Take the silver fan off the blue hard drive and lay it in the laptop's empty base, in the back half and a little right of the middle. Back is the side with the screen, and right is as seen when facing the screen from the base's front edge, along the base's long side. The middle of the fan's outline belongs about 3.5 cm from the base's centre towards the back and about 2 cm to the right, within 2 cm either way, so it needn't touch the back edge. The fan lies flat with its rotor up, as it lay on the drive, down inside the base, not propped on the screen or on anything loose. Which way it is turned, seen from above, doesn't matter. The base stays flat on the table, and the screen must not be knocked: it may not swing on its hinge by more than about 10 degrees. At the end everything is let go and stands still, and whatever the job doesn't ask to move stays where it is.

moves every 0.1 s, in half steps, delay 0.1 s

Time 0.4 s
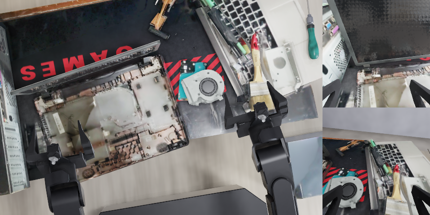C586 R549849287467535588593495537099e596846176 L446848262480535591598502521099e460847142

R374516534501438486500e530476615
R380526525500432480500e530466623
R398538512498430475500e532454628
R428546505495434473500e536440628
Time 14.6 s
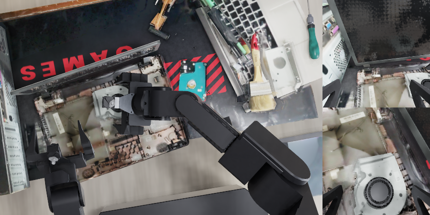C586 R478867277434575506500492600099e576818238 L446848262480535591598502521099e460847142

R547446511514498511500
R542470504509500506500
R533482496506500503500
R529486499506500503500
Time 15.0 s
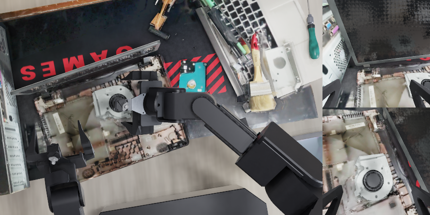C586 R484860277431572510499485599099e585818237 L446848262480535591598502521099e460847142

R530486505
R529488507
R526490505504502503500
R526490505
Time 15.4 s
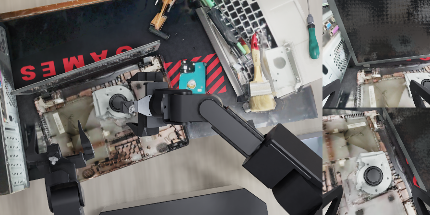C586 R486858277430571511499483599099e588818237 L446848262480535591598502521099e460847142

R528492503504500501500
R523492506
R517494505
R511496504
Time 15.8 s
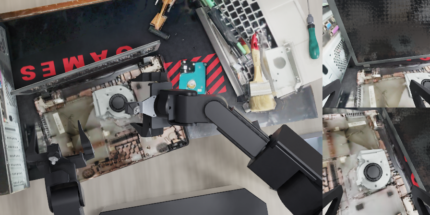C586 R489857277430570512499482598099e590818236 L446848262480535591598502521099e460847142

R511498504
R511498504
R511498504
R511500504
R508500503
hold
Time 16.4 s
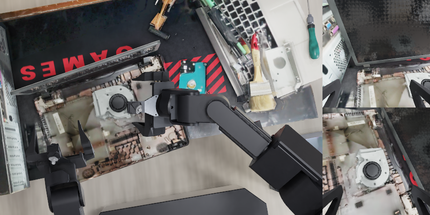C586 R490857278430570513500482598099e591818236 L446848262480535591598502521099e460847142

hold
hold
hold
hold
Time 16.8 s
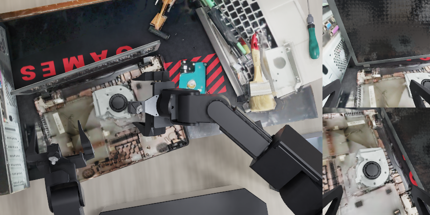C586 R490856278430570513500482598099e591818236 L446848262480535591598502521099e460847142

hold
hold
hold
hold
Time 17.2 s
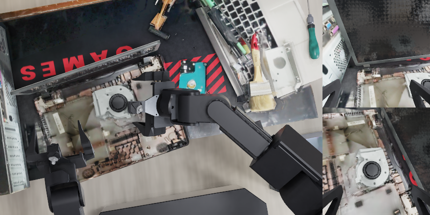C586 R490856278430570513500482598099e591818236 L446848262480535591598502521099e460847142

hold
hold
hold
hold
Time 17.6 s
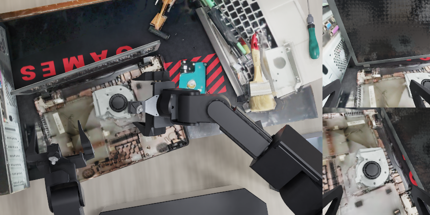C586 R490856278430570513500482598099e591818236 L446848262480535591598502521099e460847142

done
